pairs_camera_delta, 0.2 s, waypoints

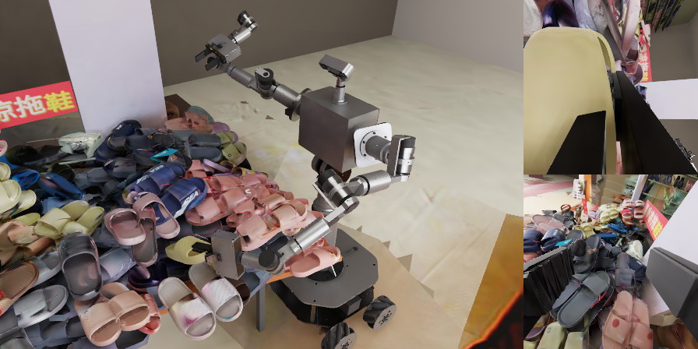R -263 -502 1806, -76 61 -23, -63 -60 49, 72. L -213 240 1335, -87 -11 48, -8 -93 -37, 0. Camera 1197, 0 -83 -56

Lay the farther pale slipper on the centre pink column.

R: rotation rx=+0.1 ry=+0.1 rz=-0.1 | L: position x=+19 y=-19 z=-21 rotation rx=+3.1 ry=+1.0 rz=+1.2 grip=-1
